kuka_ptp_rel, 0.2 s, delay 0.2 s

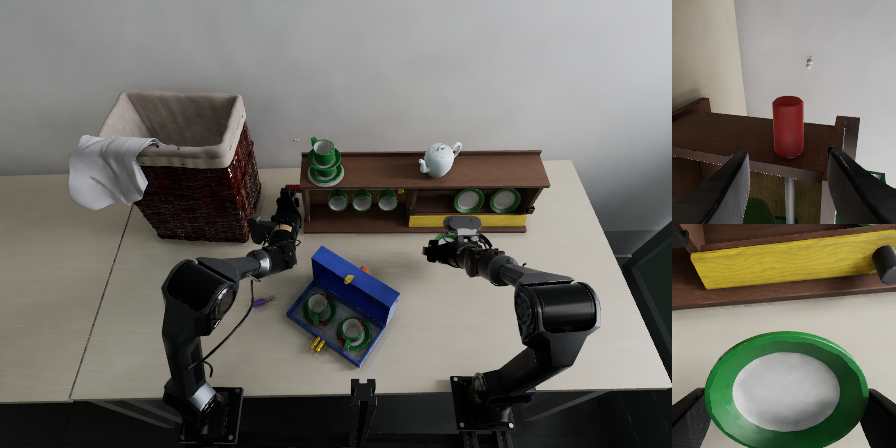R joints 3 94 -36 4 1 5, 353 -277 83, 59 5 -81, -9 -99 -12, 83. L joints -32 112 -55 -43 -39 -65, 471 121 167, 95 -6 -31, 31 -1 95, 43. Camera -158 4 998, 55 0 -83, -3 -100 -3

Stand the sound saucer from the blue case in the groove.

R: PTP_REL {A1 0.74, A2 4.90, A3 -1.36, A4 1.59, A5 -11.82, A6 2.85}
R: GRIP(72.5)
L: GRIP(44.0)
